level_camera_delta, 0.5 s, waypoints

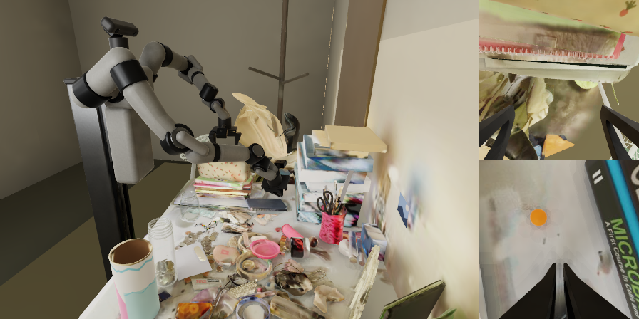R 168 524 1019, 33 85 42, 89 -13 -44, 7. L -61 367 1153, 1 100 0, -100 1 10, 89. Camera 539, 0 34 94, 100 0 0

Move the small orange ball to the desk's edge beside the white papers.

R504484551510511506526
